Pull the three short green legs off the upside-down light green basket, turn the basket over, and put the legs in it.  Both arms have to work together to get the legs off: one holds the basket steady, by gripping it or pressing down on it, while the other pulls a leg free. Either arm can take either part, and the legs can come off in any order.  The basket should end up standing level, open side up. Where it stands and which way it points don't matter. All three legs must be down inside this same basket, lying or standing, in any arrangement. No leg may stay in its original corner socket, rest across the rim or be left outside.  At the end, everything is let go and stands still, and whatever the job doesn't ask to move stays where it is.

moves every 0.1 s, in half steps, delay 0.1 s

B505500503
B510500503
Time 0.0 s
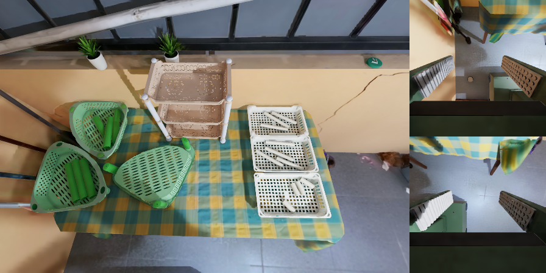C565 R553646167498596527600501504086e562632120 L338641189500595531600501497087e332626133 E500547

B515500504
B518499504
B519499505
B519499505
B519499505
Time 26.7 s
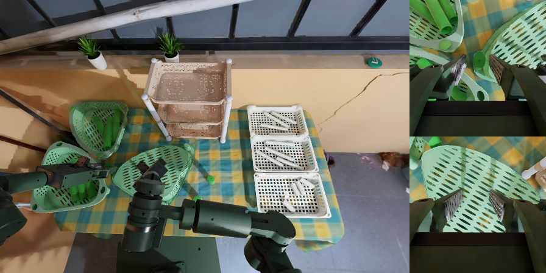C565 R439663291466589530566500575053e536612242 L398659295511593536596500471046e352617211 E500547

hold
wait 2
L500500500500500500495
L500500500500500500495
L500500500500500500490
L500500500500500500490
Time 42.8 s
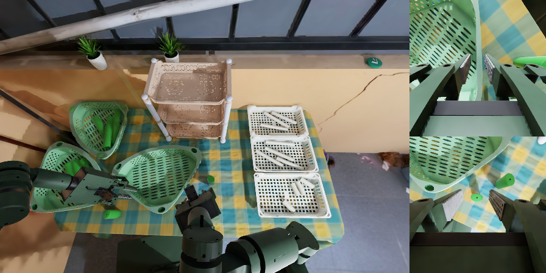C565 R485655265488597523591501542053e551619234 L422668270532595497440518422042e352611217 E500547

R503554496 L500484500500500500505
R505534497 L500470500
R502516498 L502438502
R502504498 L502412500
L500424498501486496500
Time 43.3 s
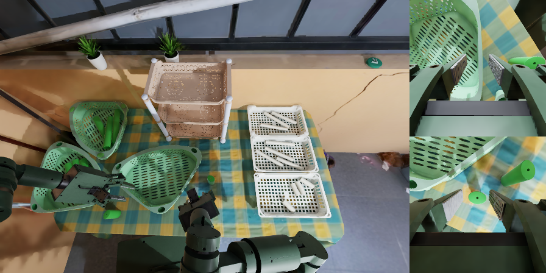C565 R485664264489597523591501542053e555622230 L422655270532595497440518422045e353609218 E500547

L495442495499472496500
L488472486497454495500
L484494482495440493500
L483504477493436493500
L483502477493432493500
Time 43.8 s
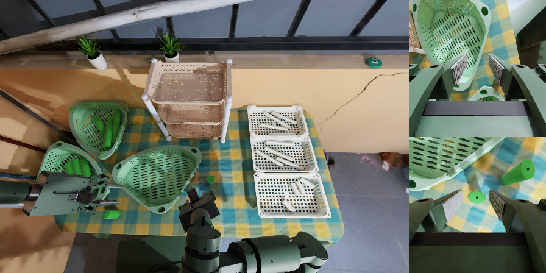C565 R485664264489597523591501542053e555622230 L419648267535593510484516403045e356615212 E500547

L481502475493432493500
L481504475495434493500
L483504475495434493500
L483504475493434493500
L483502475493434491500
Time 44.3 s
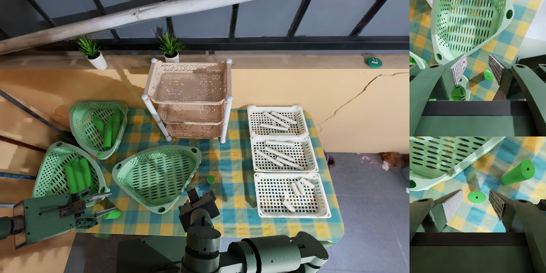C565 R485664264489597523591501542053e555622230 L413648261528592527549510414045e363625198 E500547

L483502475493432491500
L483504475493436493500
L485502478495440495500e524506471
L488502482495450495500e517504480
L490502486497460495500
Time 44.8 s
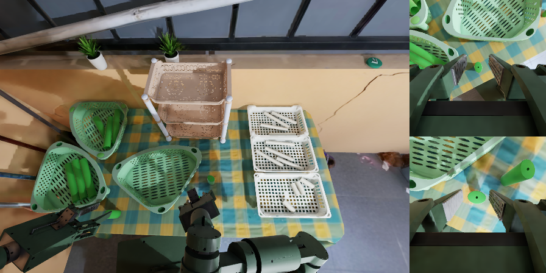C565 R485664264489597523591501542053e555622230 L408649255515593535590502456045e371628189 E500547

L493500489498474498500
L497500493498486498500
L498500498500492498500
hold
hold
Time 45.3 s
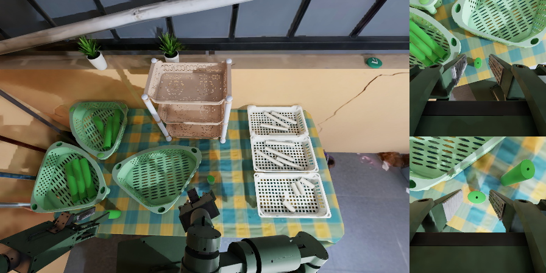C565 R485664264489597523591501542053e555622230 L407649253511593536595500470045e373628186 E500547

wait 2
R500500500500500498495
R500500500500500498495
R498500500500500500490
R498500500500500500490
R498500500500500500490
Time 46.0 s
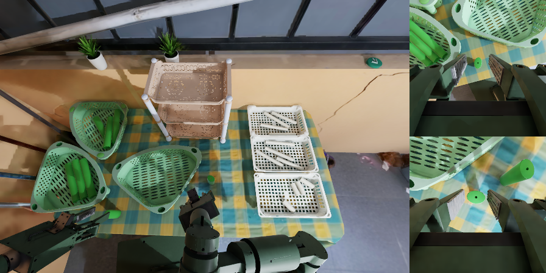C565 R486664264490597523591499542040e555622230 L407649254511593536595500470045e373629186 E500547

R500500500500500502490
R500498500500500502490
R500500500500500500490
R500500500500500500490
R500500500500500500495
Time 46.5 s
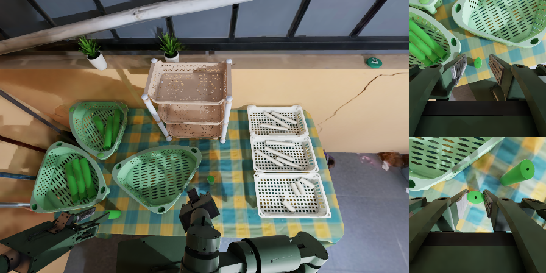C565 R485664264489597523591500542029e555622230 L407649254511593536595500470045e373629186 E500547

R498500500500500500495
R500486500500500500495 L500518500
R500472500500500500505 L500534500
R496442501 L498554498
R496420501 L496570499
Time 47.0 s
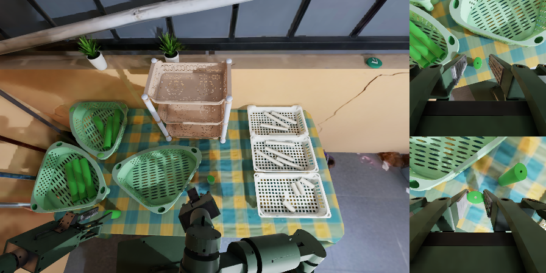C565 R486657264490597523591500542029e551620233 L407655254512592537595500470045e370631183 E500547

R479430507 L496554497
R466446513 L498534498
R434472525500496500500 L498516500
R406492535500492500500 L498504498e518498488
R398498538500492500500 Le522496487
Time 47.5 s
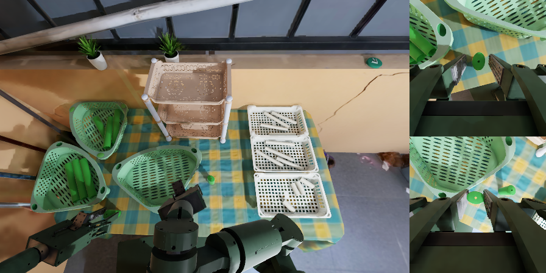C565 R473646269489597522589500545029e537613241 L407664254511593536595500470045e366634177 E500547

R391500539500494500500
R410508534500494500500
R427516528e444488494
R457544516e469514479
R481572503
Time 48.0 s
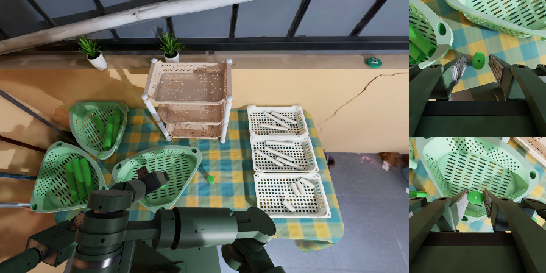C565 R450651278487597522587500549029e523608243 L406664253511593536595500470045e369634175 E500547

R494564499 Le515496494
R502550498 Le515496492
R502534498
R502520500
R500508500
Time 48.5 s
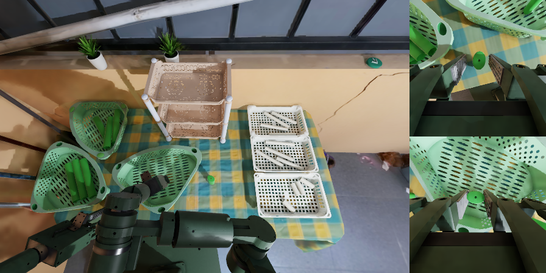C565 R449663278487597522587500549029e524612239 L406664253511593536595500470045e370634174 E500547

hold
hold
hold
R500500500500498500525 L500500500498500500495
R500500500500498500525 L500500500498500500495
R500500500500500500520 L500498502500500500490
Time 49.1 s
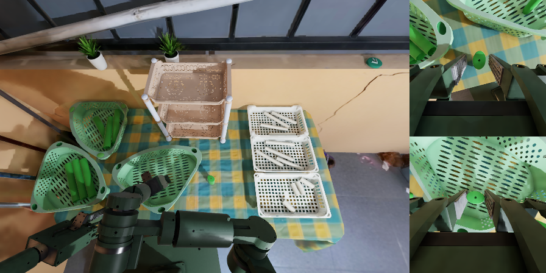C565 R449663278487597522587500550049e525613239 L406664253511593535595500470040e370634174 E500547

R500500500500500500505 L500500500500500500490
L500500500500500500490
L500500500500500500490
L500500500500500500490
L500500500500500500490
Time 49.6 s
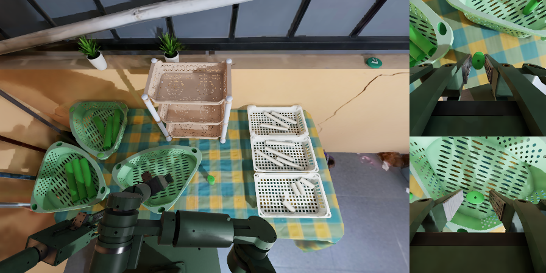C565 R449663278487597522587500550053e525613239 L406664254511593535595500470021e370634175 E500547

L500500500500500500490
L500500500500500500495
L500500500500500500495
R500488500 L500486500500500500495
R500474500 L500472500500500500505
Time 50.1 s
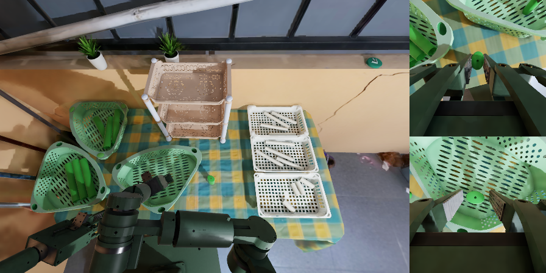C565 R450662278488597522587500550053e524612240 L406663253511593535595500470020e372633176 E500547

R500448500 L502444502
R500426500 L502420502
R518434505502498502500 L512428516502506498500
R538450505504496503500 L518446529502510498500
R572478508508492503500e554528490 L531472551500516500500e495470562
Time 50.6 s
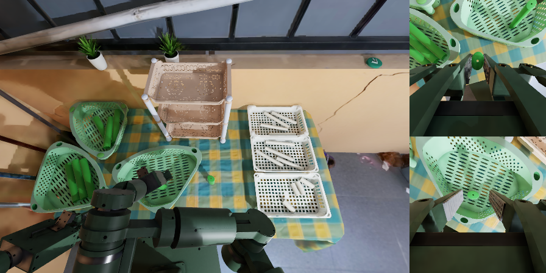C565 R454647278487597522586500551053e528609242 L408647256513593535594500466020e377626187 E500547

R596498510509488505500e586548478 L548492574500526500500e482470570
R606508507507490507500 L550496586502530500500
R612506510509490507500 L553496591502530500500
R607506512509490505500 L553496591500530500500e474448581
R602506509507490505500 L554496589500532500500e465438586
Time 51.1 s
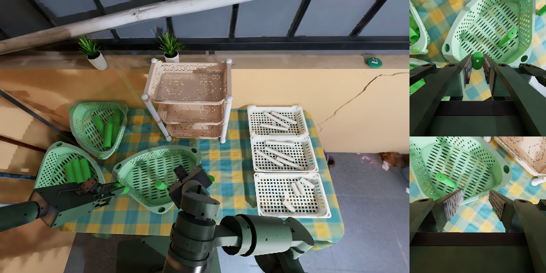C565 R482647281478593529580500561053e551617236 L424646278523593529580499441020e375616203 E500547

R582506506506492503500 L539504576502526502500
R566506506506496503500 L534512560502520500500
R544504504 L521542535500512500500e472486526
R526502502500498500500e543484494 L508568515e462510509
R510500501e536480503 L497562506
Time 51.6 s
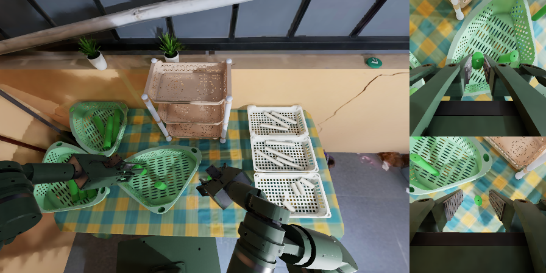C565 R497648282473591531576500564053e570619228 L432655292527593526570500428020e369607216 E500547

R506500503 L498550500
L498534498
L498520498e481506503
Re516488502 L500510500e483500506
Re516488502
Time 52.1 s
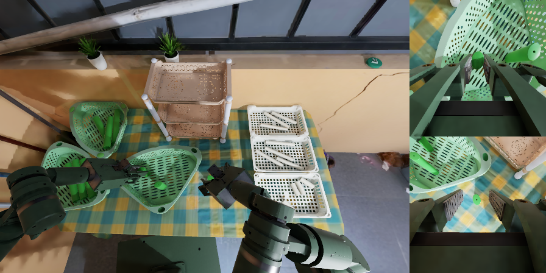C565 R498648282473591531577500564053e573617229 L432663292527593526570500428020e365610215 E500547

hold
hold
hold
R502518500500500500495 L498500500500500500530
R502534500500500500495 L498500500500500500530
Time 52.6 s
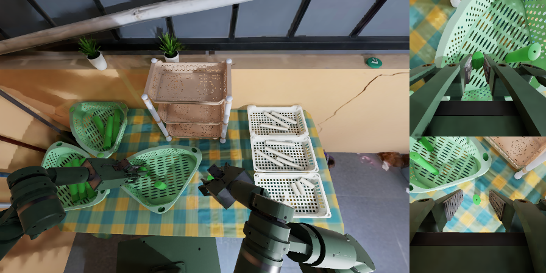C565 R498650282473591532576500564052e576616228 L432663292527593525570500428026e364609215 E500547

R502556500500500500495 L500500500500500500523
R502570500e531504466 L500500500500500500506
R505554497e531494480 L500484500e486490512
R506534499 L500468500e485484518
R502516500 L496438501
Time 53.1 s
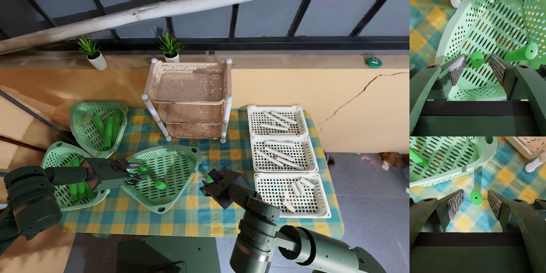C565 R498663283473591532577500564047e581617223 L432660292527593525570500428049e363608217 E500547

R502504498 L494412499
Re515484508 L466422485
Re516480512 L436438469
L415456458
L404464452e437532489
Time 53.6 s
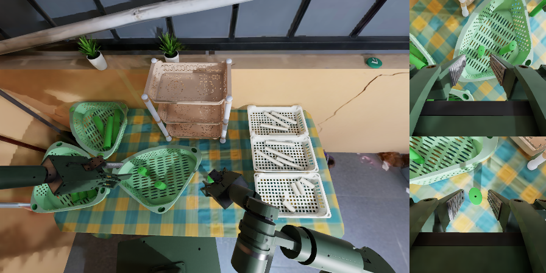C565 R498664282473591532577500564047e583615223 L418641285527593525569500428049e358607219 E500547

L417474460e447524490
L434480468
Re511484510 L457486478
Re513482510 L475492488
L489496494
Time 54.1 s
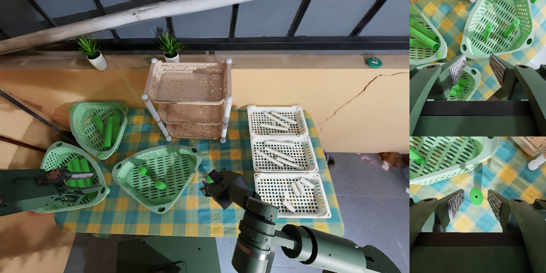C565 R498664282473591532576500564047e584613224 L402636277527593525570500428049e348611217 E500547

hold
hold
hold
R500500500500500500495
R500500500500500500495
R500500500500500500490
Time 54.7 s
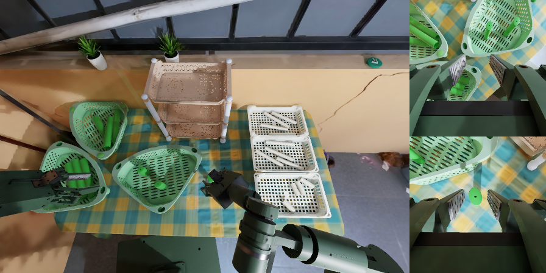C565 R498664282473591532576500564042e585613224 L402636277527593526570500428049e348612217 E500547

R500500500500500500490
R500500500500500500490
R500500500500500500490
R500500500500500500490
R500500500500500500490
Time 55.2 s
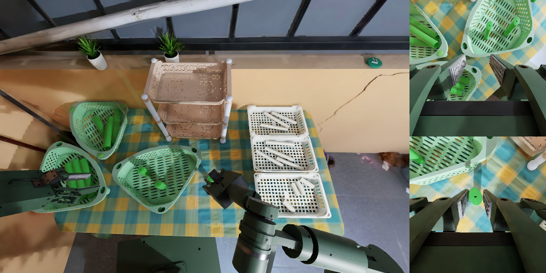C565 R498664282473591532576500564022e585613224 L402636277527593526570500428049e348612217 E500547

R500500500500500500490
R500500500500500500495
R500500500500500500495
R500486500500500500495
R500472500500500500505
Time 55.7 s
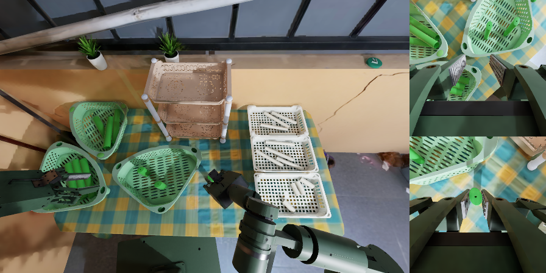C565 R499663282474591532577500564021e584612226 L402636277527593526570500428049e348612217 E500547

R498442502
R498418502
R478430511
R461448517
R429472528
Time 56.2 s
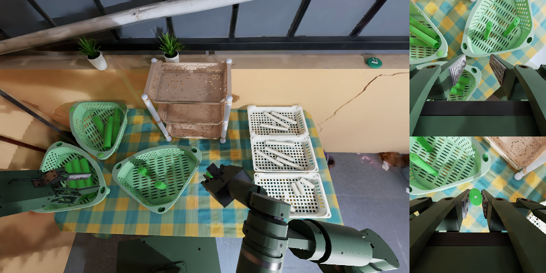C565 R495646284474591532577500564021e576608236 L402636277527593525570500428049e348612217 E500547

R401492542
R393498545
R387498544
R402506539e402500522
R421514533e414508506
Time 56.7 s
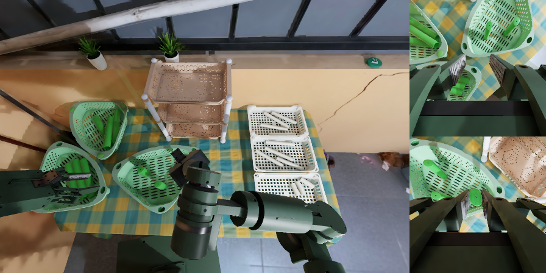C565 R468646296474591532577500564021e556605246 L402636277527593526570500428049e348612217 E500547

R447544517
R475570506
R494566499
R500554498
R502536500
